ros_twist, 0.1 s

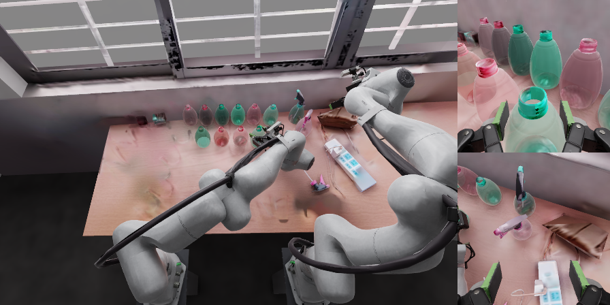R 633 -473 317, 44 21 -87, 41 -91 0, 88. L 647 -122 90, 71 66 -25, 67 -74 -4, 68. Camera -107 8 1219, 49 1 -87, -1 -100 -2

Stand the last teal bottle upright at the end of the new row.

right_twist: {linear: {x: -0.004, y: 0.013, z: -0.007}, angular: {x: 0.01, y: -0.03, z: 0.03}}
right_gripper: {position: 0.088}
left_twist: {linear: {x: 0.000, y: 0.000, z: 0.000}, angular: {x: 0.00, y: 0.00, z: 0.00}}
left_gripper: {position: 0.029}
